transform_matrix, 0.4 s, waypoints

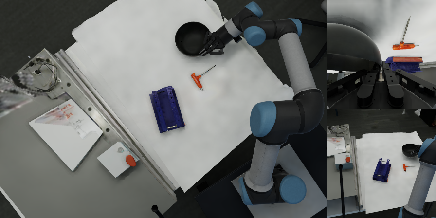R 696 -29 98, -1 80 -60, -100 4 7, 5. Camera 424 363 1556, 10 -7 -99, -53 -85 0
matrix: -0.080 -0.997 -0.014 0.696 -0.599 0.037 0.800 -0.029 -0.797 0.073 -0.600 0.098; gripper: 0.005

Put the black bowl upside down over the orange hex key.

matrix: -0.501 -0.845 -0.188 0.689 -0.553 0.146 0.820 -0.017 -0.666 0.515 -0.540 0.166; gripper: 0.000
